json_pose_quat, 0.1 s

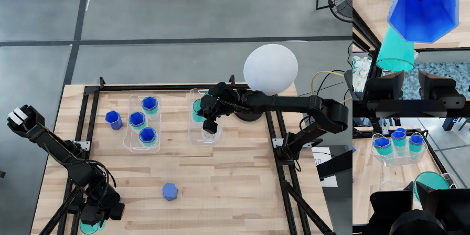R 143 -79 163, 18 68 -71, 98 -21 4, 6. L -274 313 116, -70 14 -70, -14 -99 -5, 26. Camera -285 20 1018, 43 0 -90, -1 -100 -1
{"right": {"position": [0.143, -0.079, 0.163], "rotation": [0.223, -0.713, -0.589, -0.308], "gripper": 0.006}, "left": {"position": [-0.274, 0.313, 0.116], "rotation": [0.051, -0.921, 0.054, 0.381], "gripper": 0.026}}

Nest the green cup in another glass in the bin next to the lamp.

{"right": {"position": [0.144, -0.078, 0.129], "rotation": [0.225, -0.713, -0.589, -0.306], "gripper": 0.000}, "left": {"position": [-0.279, 0.315, 0.103], "rotation": [0.050, -0.922, 0.053, 0.381]}}
